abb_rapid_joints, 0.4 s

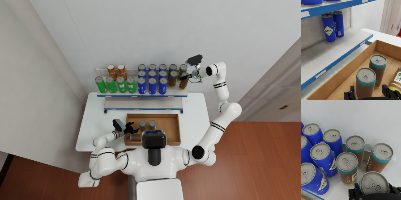R joints 80 50 -119 -49 96 85 -5, 537 -250 457, 52 21 -83, 37 -93 0, 56. L joints 17 -103 94 119 108 63 -128, 299 126 178, 50 -64 -58, -79 -62 0, 61. Camera -150 29 1319, 51 -2 -86, -5 -100 0
T_ROB_R: MoveAbsJ [80.0,49.9,-119.1,-48.7,95.8,84.9,-4.6], vmax, fine, tool0;
T_ROB_R: g_MoveTo 56.5;
T_ROB_L: MoveAbsJ [16.8,-103.3,93.6,118.5,107.9,62.8,-128.4], vmax, fine, tool0;
T_ROB_L: g_MoveTo 61.2;

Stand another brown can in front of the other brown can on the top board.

T_ROB_R: MoveAbsJ [82.1,52.7,-119.8,-42.0,94.6,83.9,-8.8], vmax, fine, tool0;
T_ROB_R: g_MoveTo 15.0;
T_ROB_L: MoveAbsJ [18.1,-104.9,95.1,118.5,109.3,61.7,-127.3], vmax, fine, tool0;
T_ROB_L: g_MoveTo 62.0;
